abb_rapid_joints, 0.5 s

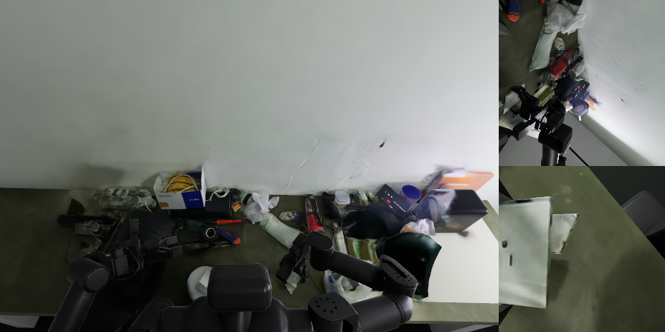R joints -57 -70 81 -130 15 7 83, 266 -227 61, -20 0 -98, 60 79 -12, 86. L joints 46 53 60 -138 101 53 -32, 286 224 313, 39 -90 -20, -68 -42 60, 92. Camera -118 -17 1206, 67 -1 -74, 1 -100 2
T_ROB_R: MoveAbsJ [-56.8,-70.4,80.9,-129.6,14.9,7.1,82.8], vmax, fine, tool0;
T_ROB_R: g_MoveTo 86.3;
T_ROB_L: MoveAbsJ [46.0,53.2,59.9,-138.0,101.4,52.6,-32.1], vmax, fine, tool0;
T_ROB_L: g_MoveTo 91.8;

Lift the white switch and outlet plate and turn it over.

T_ROB_R: MoveAbsJ [-57.7,-71.4,75.7,-117.1,-9.2,-6.4,80.9], vmax, fine, tool0;
T_ROB_R: g_MoveTo 45.7;
T_ROB_L: g_MoveTo 92.0;
